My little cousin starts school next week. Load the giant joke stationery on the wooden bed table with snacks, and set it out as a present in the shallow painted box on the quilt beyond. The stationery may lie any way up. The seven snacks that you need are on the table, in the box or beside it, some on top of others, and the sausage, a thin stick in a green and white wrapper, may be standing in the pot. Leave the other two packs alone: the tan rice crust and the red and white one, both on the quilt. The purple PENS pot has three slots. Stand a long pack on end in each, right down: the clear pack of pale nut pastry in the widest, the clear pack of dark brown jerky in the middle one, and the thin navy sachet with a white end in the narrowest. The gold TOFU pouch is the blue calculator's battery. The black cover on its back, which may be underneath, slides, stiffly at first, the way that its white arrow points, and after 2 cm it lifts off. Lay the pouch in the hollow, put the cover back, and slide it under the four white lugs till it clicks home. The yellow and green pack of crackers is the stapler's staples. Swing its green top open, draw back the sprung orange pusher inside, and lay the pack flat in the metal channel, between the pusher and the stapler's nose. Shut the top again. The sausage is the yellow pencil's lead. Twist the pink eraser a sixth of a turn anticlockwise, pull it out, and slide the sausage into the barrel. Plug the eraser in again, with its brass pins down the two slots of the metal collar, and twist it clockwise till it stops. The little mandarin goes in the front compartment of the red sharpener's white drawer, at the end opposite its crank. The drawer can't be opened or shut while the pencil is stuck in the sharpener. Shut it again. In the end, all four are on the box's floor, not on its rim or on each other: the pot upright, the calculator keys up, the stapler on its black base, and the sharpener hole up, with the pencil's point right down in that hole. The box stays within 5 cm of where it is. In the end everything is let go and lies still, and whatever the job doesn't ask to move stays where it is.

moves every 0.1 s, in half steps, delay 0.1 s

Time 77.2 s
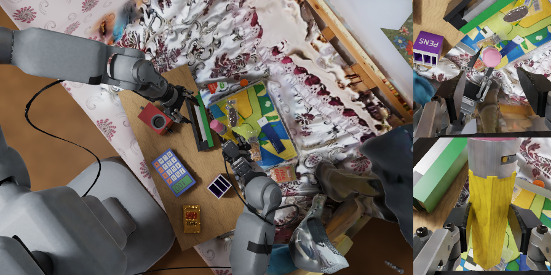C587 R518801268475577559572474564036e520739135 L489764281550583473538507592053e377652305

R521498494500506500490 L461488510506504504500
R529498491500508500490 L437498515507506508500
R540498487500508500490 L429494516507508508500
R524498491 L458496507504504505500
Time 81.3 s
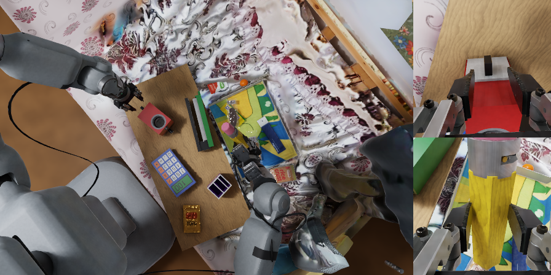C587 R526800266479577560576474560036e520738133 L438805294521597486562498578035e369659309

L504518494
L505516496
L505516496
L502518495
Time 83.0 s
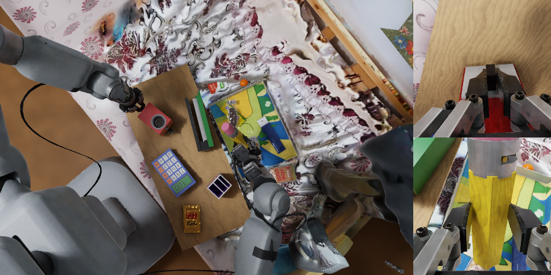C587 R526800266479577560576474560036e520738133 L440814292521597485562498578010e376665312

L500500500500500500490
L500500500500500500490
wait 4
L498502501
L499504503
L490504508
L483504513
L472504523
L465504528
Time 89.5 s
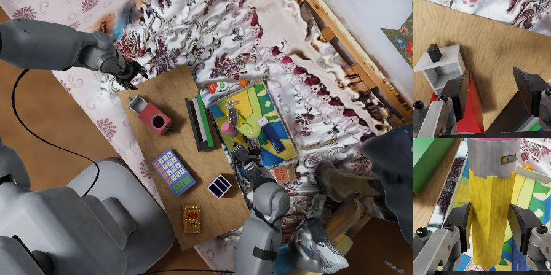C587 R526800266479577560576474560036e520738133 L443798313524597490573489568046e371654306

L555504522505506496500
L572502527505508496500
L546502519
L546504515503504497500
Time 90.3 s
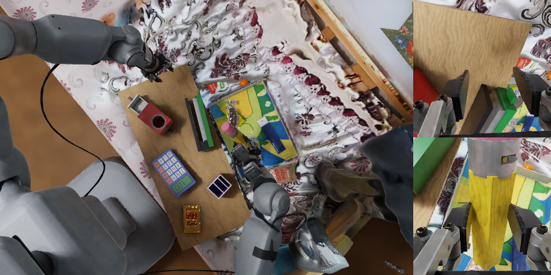C587 R526800266479577560576474560036e520738133 L465799319528596493577483562046e387659308

L560510512502502495500
L573512512502504495500
L545508511
L546508509500502496500
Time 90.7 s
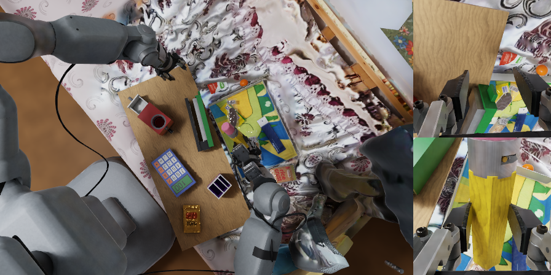C587 R526800266479577560576474560036e520738133 L476801321530595493577480560046e395662309

L560512508502502495500
L573516507502504495500
L547510506
L543512507500500496500
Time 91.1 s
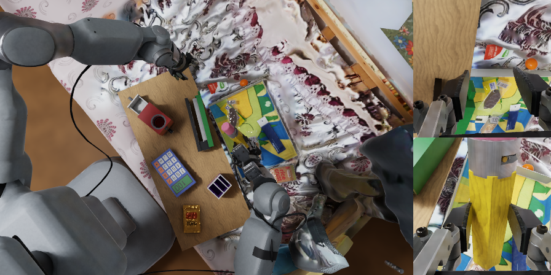C587 R526800266479577560576474560036e520738133 L488803322533594494578477558046e403667308

L560516506500500494500
L573520503502502493500
L546512504e537518491
L544516505500500496500
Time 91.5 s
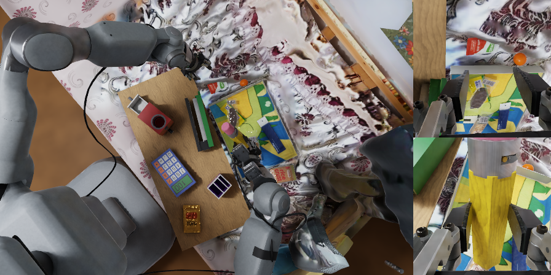C587 R526800266479577560576474560036e520738133 L499806322536593494577474558046e411672307

L557522509502500493500
L568528505502500493500
L544518503
L541522506500498494500
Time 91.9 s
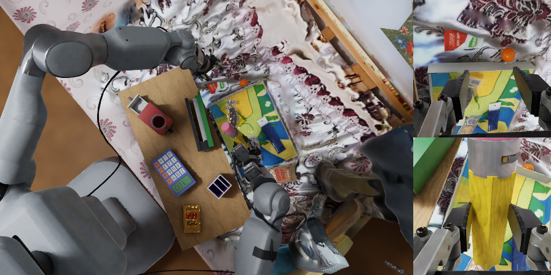C587 R526800266479577560576474560036e520738133 L509810323540592494576470557046e418678306

L552532508499496492500
L556540503499498492500
L539526503500498494500
L526524507500496496500
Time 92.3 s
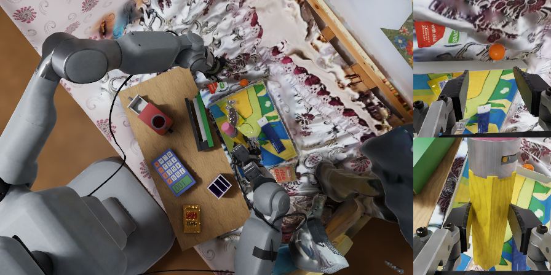C587 R526800266479577560576474560036e520738133 L519816323544589494574467559046e423686304

L524528506500496494500
L520530503498496494500
L514526503
L515516505501498497500
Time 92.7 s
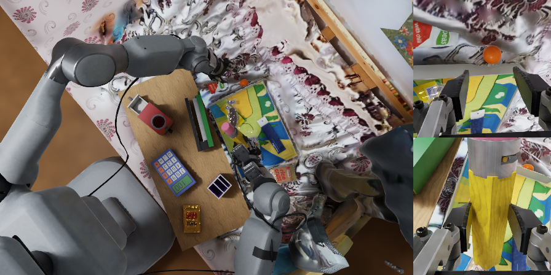C587 R526800266479577560576474560036e520738133 L523821324547588495571465561046e426693304

L511512502500498496500
L510512503e495522504
L507512502e495524504
L508510504499498498500
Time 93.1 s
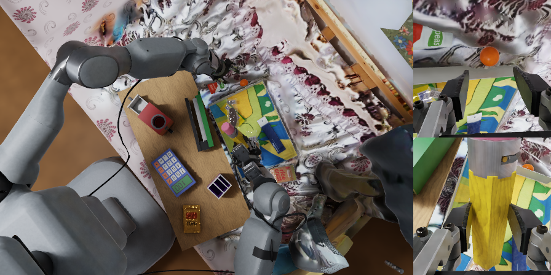C587 R526800266479577560576474560036e520738133 L525824324549587495570464561046e426696304

L506510504
L505510507499498498500
L505504502
hold
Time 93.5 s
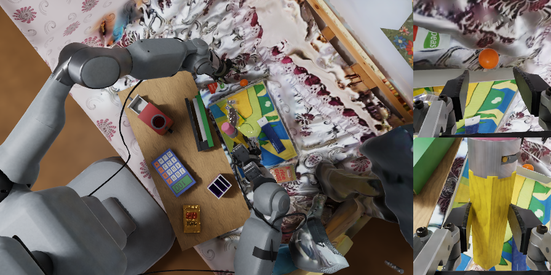C587 R526800266479577560576474560036e520738133 L526826324550587495569463562046e426699303

hold
hold
L518524496
L531544491
L523540487498502501500
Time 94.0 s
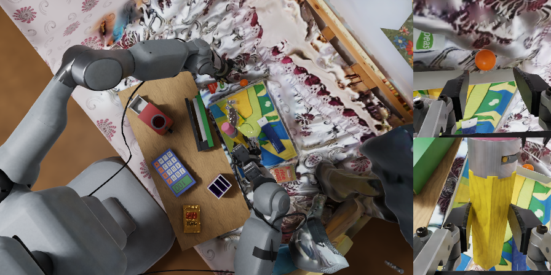C587 R526800266479577560576474560036e520738133 L529828324551586496569463562046e428702302

L516534498
L518530508
L516532498
L508518499
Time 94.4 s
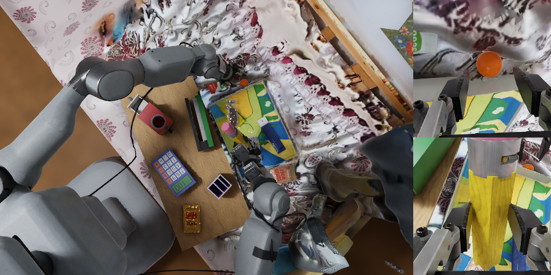C587 R526800266479577560576474560036e520738133 L533837322550586495569463562046e433712298

L508512504
L508514504
L508516499
L506514498
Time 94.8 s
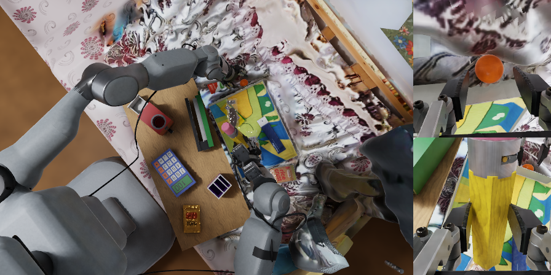C587 R526800266479577560576474560036e520738133 L535839322550586495569463562046e434716295

L507512502
L506512500
L504512500
L504508500
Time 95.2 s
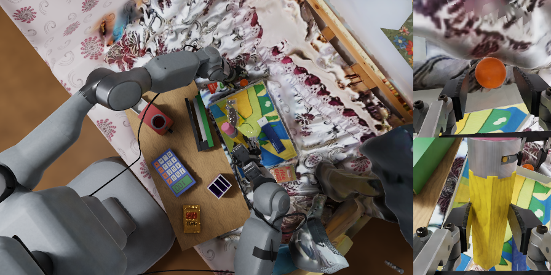C587 R526800266479577560576474560036e520738133 L536841322550586495569463562046e435719293

L503504501
hold
hold
hold
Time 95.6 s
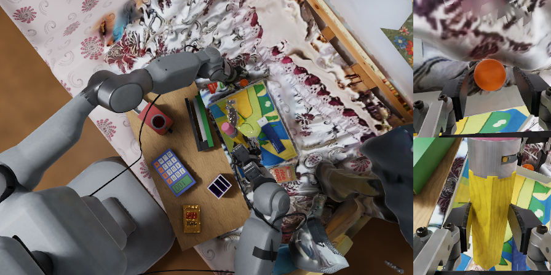C587 R526800266479577560576474560036e520738133 L537842322550586495569463562046e436721292

hold
L500500500500500500494
L500500500500500500494
L500500500500500500488
L500500500500500500488
L500500500500500500488
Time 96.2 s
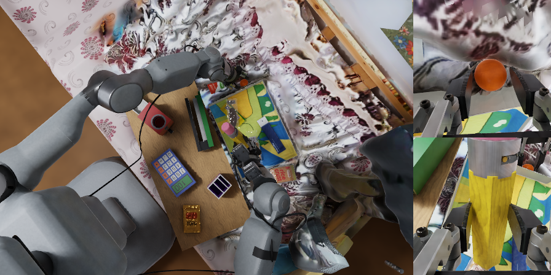C587 R526800266479577560576474560036e520738133 L537842322550586495569463562036e436721292

L500500500500500500488
L500500500500500500488
L500500500500500500488
L500500500500500500488
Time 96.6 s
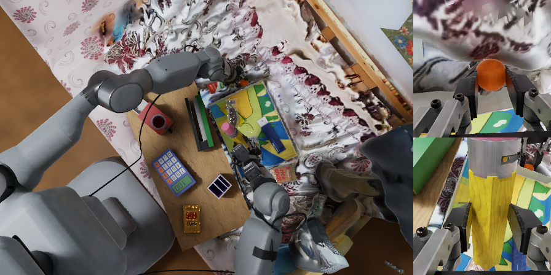C587 R526800266479577560576474560036e520738133 L537842322550586495569463562027e436721292

L500500500500500500494
L500500500500500500494
L500500500500500500494
L500500500500500500504
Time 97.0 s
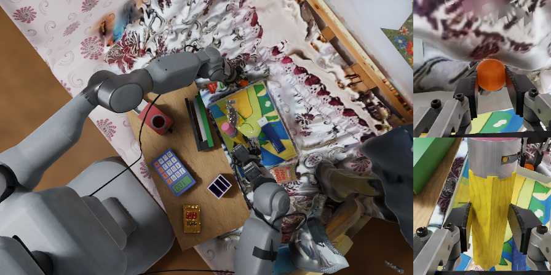C587 R526800266479577560576474560036e520738133 L537842322550586495569463562027e435719293

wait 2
L489458506
L481414511499500503500
L468414529500498504500
L456442531500498506500
L438468527497498510500
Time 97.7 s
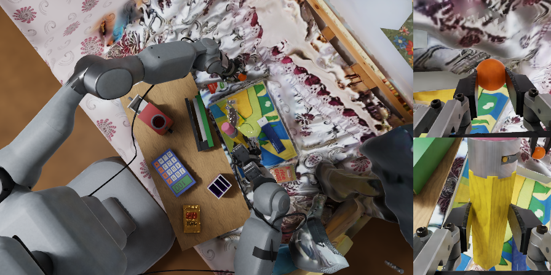C587 R526800266479577560576474560036e520738133 L532829326549587495569465563027e431707299

L462480518
L461476516500498504500
L444476510500498506500
L431468521500498506500
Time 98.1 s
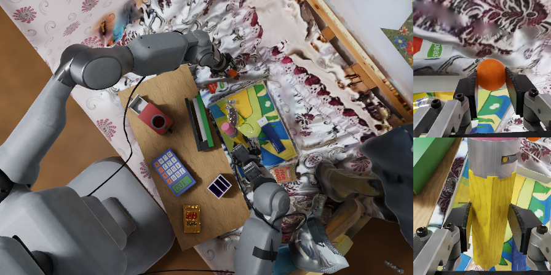C587 R526800266479577560576474560036e520738133 L523824329545589494570469565027e426699304

L457478511
L457480505500498504500
L441476501498498505500
L429470509498498507500
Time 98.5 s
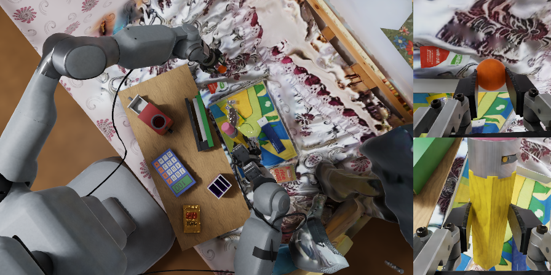C587 R526800266479577560576474560036e520738133 L512820331542590494570472566027e419691308

L455480506
L456482497
L441478496500498504500
L426474502498496507500
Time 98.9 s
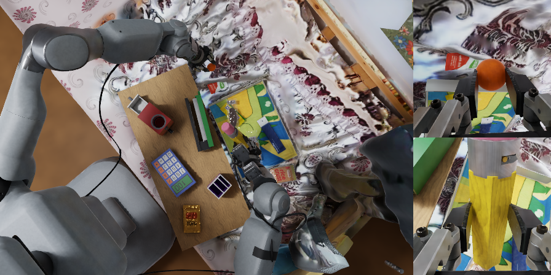C587 R526800266479577560576474560036e520738133 L499815332539592494569475568027e411683310

L456480497
L454482496500498504500
L439480491
L430476494500498504500
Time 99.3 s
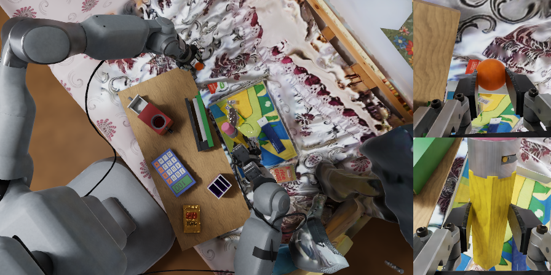C587 R526800266479577560576474560036e520738133 L491811331537593493569477569027e404678312

L453484494e474470499
L456484491500500504500e475468496
L442480487500498506500
L427478486500496506500
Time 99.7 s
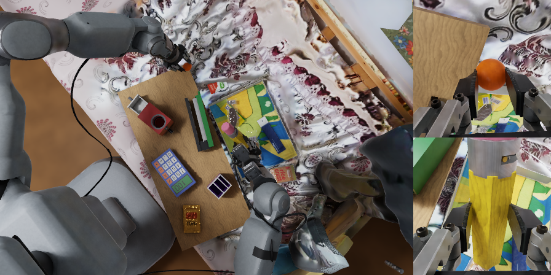C587 R526800266479577560576474560036e520738133 L480808330534594493569480569027e396671312

L453484489
L457486486499500503500
L443482483500498504500
L429480481498496507500
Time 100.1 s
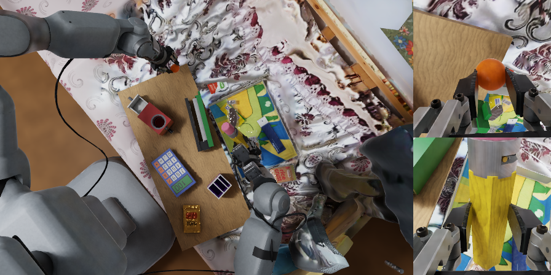C587 R526800266479577560576474560036e520738133 L469804327531595493569482571027e388666312

L456486484
L457486482
L442484477500498504500
L430484472498496507500e454470485
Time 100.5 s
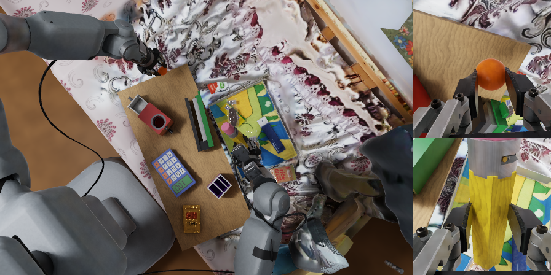C587 R526800266479577560576474560036e520738133 L458801324528596493568485572027e379662310

L458488479
L458490477500498504500
L446488469500498506500
L437488462498498507500
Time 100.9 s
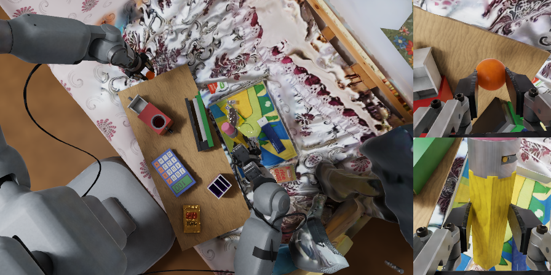C587 R526800266479577560576474560036e520738133 L448799319525597493567488573027e372658308

L460492472
L466498466500496506500
L459500451501496508500
L456500439497496510500
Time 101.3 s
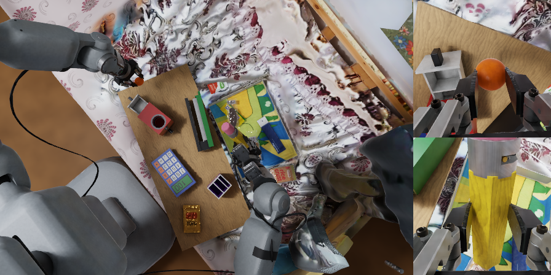C587 R526800266479577560576474560036e520738133 L439798312520598494566491575027e367655306

L472500459498498505500
L494506466500498504500
L501512468500498506500
L504512464
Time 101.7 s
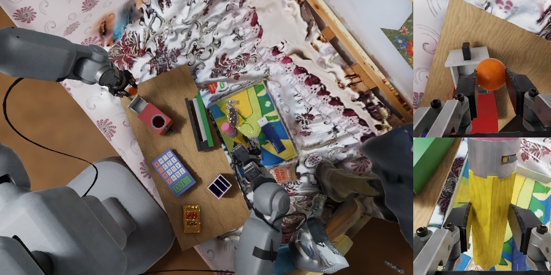C587 R526800266479577560576474560036e520738133 L434799304516598493564495577027e366654305

L502510471500498504500
L502508476
L503506480
L500506483499500503500
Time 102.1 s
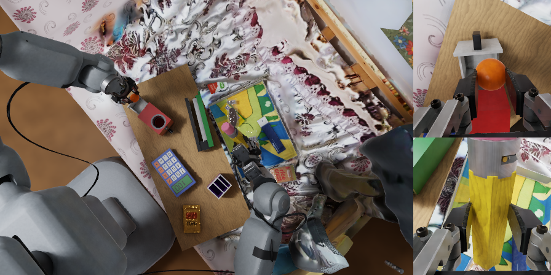C587 R526800266479577560576474560036e520738133 L435801299514599493563497577027e370655306

L501506485
L501506487
L499506485499500503500
L500504487e519494499
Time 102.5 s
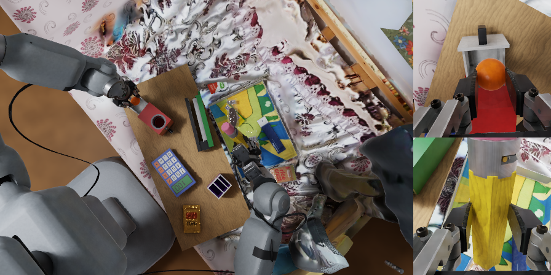C587 R526800266479577560576474560036e520738133 L436802297513599492563498578027e372655307

L500502494e514494497
hold
hold
hold
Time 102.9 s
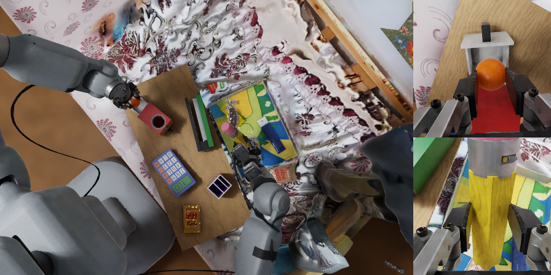C587 R526800266479577560576474560036e520738133 L436802295512599492563499578027e374655307

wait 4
L506520498
L509536497500498500500
L505532496
L502526499
L503524501
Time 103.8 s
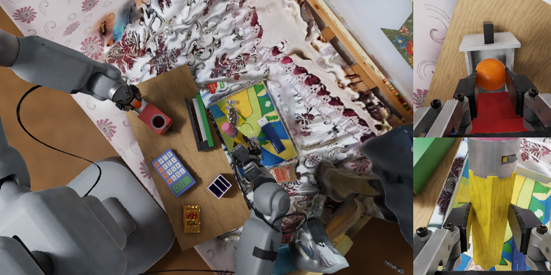C587 R526800266479577560576474560036e520738133 L436808295512599492562499578027e377658309

L503524501
L503514501
L503510501
L503512501
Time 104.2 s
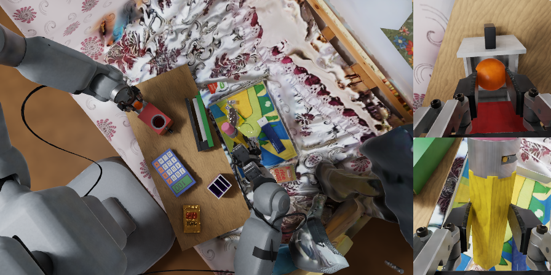C587 R526800266479577560576474560036e520738133 L436811294512599492562499578027e380661310

L503514501
L501512502
L503512503
L503512503
